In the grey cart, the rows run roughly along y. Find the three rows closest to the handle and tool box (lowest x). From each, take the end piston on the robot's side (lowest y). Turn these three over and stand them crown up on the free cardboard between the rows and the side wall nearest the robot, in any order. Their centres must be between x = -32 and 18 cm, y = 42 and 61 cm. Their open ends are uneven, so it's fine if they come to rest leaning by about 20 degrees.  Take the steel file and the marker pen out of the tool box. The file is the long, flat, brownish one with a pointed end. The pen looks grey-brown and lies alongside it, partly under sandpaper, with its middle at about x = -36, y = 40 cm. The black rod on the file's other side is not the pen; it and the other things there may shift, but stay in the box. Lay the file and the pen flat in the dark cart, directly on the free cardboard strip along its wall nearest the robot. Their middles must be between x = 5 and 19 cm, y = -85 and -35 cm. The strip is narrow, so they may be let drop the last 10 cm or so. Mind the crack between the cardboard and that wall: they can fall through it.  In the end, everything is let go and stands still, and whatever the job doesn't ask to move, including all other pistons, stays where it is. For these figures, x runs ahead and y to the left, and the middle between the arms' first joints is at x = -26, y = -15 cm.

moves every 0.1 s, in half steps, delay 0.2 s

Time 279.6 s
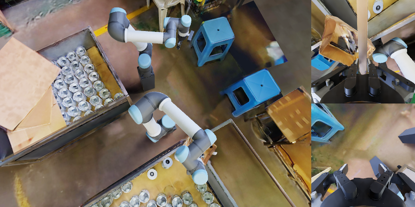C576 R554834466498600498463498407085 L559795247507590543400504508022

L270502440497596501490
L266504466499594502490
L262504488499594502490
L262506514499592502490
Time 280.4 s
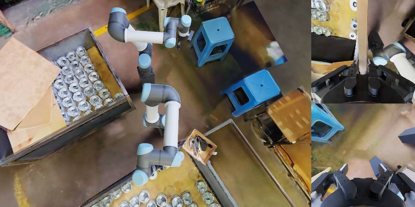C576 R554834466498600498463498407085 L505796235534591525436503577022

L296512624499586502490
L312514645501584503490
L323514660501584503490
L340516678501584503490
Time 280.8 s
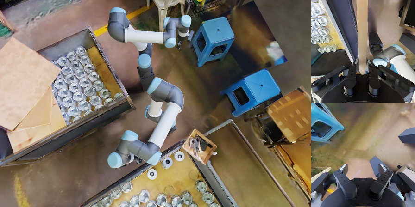C576 R554834466498600498463498407085 L478797247540591511468503595022

L353518689501582503490
L368522699501580503490
L378524706501578503490
L387526711502574501490
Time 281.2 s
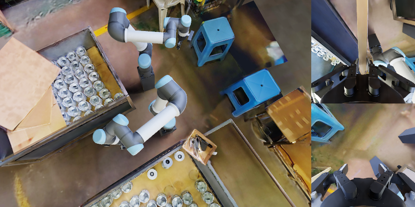C576 R554834466498600498463498407085 L458799267541591497503502600022

L392528713502572501490
L394530716502568501490
L395532717502564501490
L395536717501560503490
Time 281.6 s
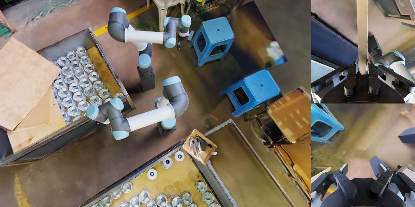C576 R554834466498600498463498407085 L442802295537592484537501593022

L395538717501558503490
L395542717502552501490
L395544717502550501490
L395548717502544501490
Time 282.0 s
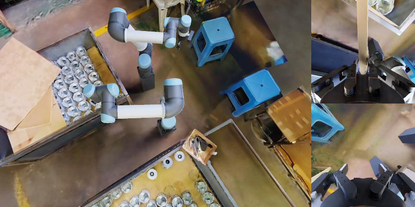C576 R554834466498600498463498407085 L429806321531592476559501580022

L396550715502542501490
L396554715502538501490
L397558713502534501490
L397562713502532501490
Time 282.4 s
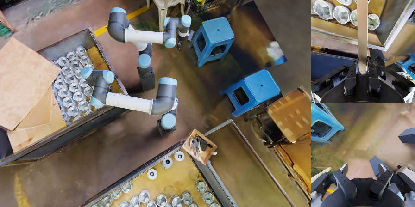C576 R554834466498600498463498407085 L417811343527592472572501570022

L398564711502528501490
L405562697502526501490
L413560683502522501490
L428550650502518501490
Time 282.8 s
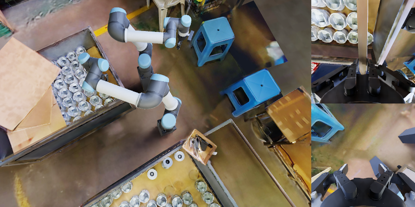C576 R554834466498600498463498407085 L405818369522593469581500559022

L442542621500514500490
L462528580500510500490
L477518549500506500490
L488510525
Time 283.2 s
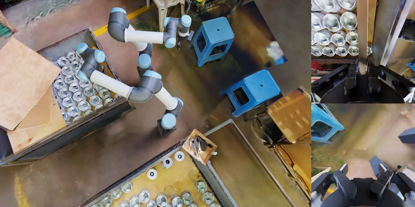C576 R554834466498600498463498407085 L395824388519593468585500552022

L494506510
L497504503
hold
hold
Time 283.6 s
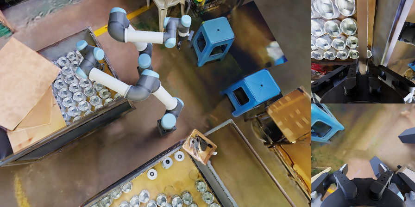C576 R554834466498600498463498407085 L393826393519593468586500551022

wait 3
L502524501500500496490
L504548501499500491490
L506588500499500487490
L508622501498502482490
L511650500499502480490
L511670500499500480490
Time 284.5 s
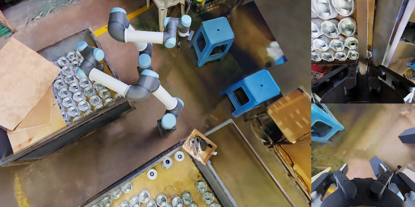C576 R554834466498600498463498407085 L393831393521592468586498550022

L511678500500500485490
L511682500498500488490
L511682500499500491490
L510680502
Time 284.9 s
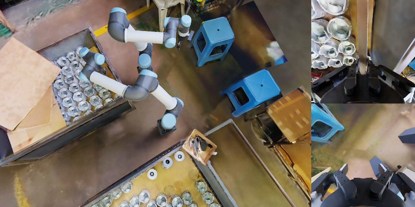C576 R554834466498600498463498407085 L394850394528590467586492550022

L510664502
L508648501
L506622500
L506602500
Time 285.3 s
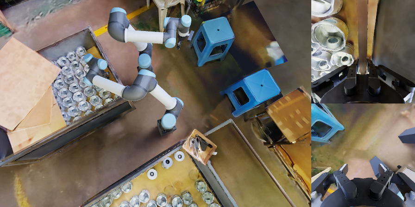C576 R554834466498600498463498407085 L395871394530589467586489550022

L504570500
L504544500
L504526500
L504514500
